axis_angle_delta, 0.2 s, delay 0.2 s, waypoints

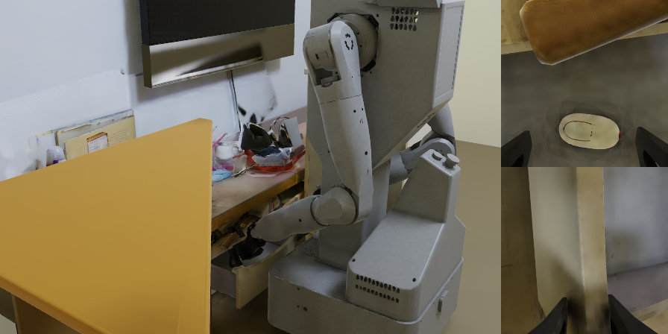R 287 -128 96, 47 14 -87, 88 2 47, 28. L 384 115 67, 57 -9 -82, -15 -99 0, 73. Camera -694 1530 1081, 55 -76 -34, -81 -59 0

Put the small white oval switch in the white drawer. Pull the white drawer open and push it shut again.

right position: -0.8 0.3 -0.4; rotation: 0.27 0.92 -0.28 1.2; gripper: 1.6
left position: -4.1 1.2 7.7; rotation: 0.78 0.62 -0.08 1.6; gripper: 7.5
